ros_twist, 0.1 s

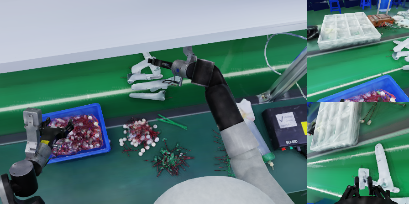R 671 -26 113, 61 53 -59, 4 -77 -64, 18. L 467 332 147, 79 -21 -57, -25 -97 1, 69. Camera 117 62 1073, 37 -6 -93, -16 -99 0

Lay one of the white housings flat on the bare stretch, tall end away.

right_twist: {linear: {x: -0.018, y: -0.003, z: 0.043}, angular: {x: 0.02, y: -0.01, z: 0.01}}
right_gripper: {position: 0.000}
left_twist: {linear: {x: -0.004, y: -0.062, z: 0.011}, angular: {x: 0.13, y: 0.01, z: -0.24}}
left_gripper: {position: 0.047}
